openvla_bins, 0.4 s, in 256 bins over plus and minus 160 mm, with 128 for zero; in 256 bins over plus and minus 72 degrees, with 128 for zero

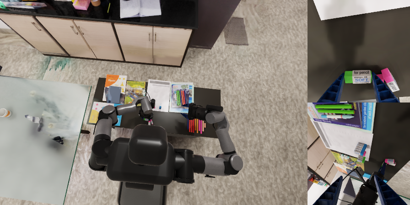R 220 55 1080, -56 -13 82, -10 99 9, 54. L -68 149 1259, -5 46 89, 97 22 -6, 44. Camera 1266, 1 -30 -95

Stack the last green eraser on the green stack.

128 128 128 128 128 128 138 130 99 110 132 115 93 83
